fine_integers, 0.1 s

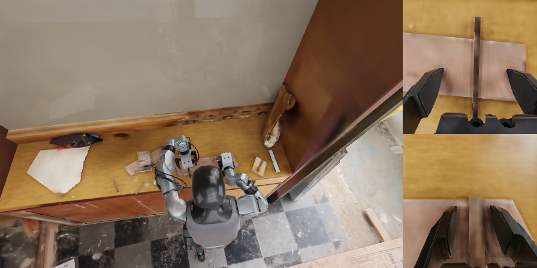R 292 -99 832, 84 7 -54, 8 -100 0, 41. L 264 99 835, -39 -7 -92, -16 99 -1, 81. Camera -130 32 1907, 48 -2 -88, -8 -100 -2
29222,-9935,83152,-27204,-1086,-14827,4113,26448,9871,83451,2137,-27236,567,8078

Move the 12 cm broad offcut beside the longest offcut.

29258,-10003,83361,-27153,-1045,-14935,4188,26444,9881,84041,2135,-27236,579,8167
